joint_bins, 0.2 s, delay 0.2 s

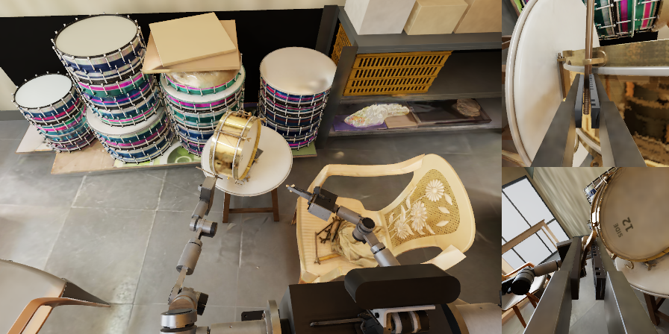R joints 121 -92 -110 -57 105 39 -65, 532 23 362, 55 84 2, 72 -46 -53, 8. L joints -107 -83 111 -61 -11 5 -86, 709 339 197, 91 -24 -33, 29 -20 94, 6. Camera -46 230 1328, 58 -4 -81, -7 -100 1

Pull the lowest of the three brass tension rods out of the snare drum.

128 128 128 128 128 128 128 0 128 128 128 132 128 124 128 72
